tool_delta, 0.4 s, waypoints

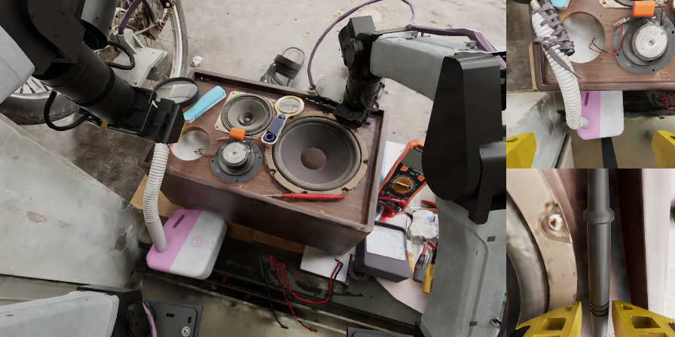R 202 550 415, 14 97 22, 48 -26 84, 20. L -190 362 267, 8 97 24, 95 0 -31, 79. Camera 565, -5 89 46, 100 6 0

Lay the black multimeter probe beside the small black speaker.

R498499503500499501499 L499500486499505502501
